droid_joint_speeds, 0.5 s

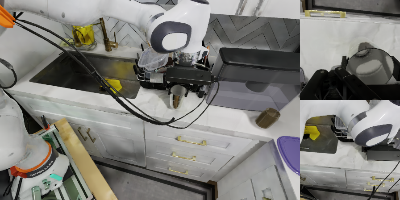R joints -5 9 -17 -106 5 116 -63, 563 -220 344, 0 0 -100, -61 79 0, 68. Camera 176 -466 782, 46 50 -73, 74 -67 0

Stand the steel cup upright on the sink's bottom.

[0.02, -0.01, -0.01, -0.01, 0.00, 0.00, 0.02, 0.69]
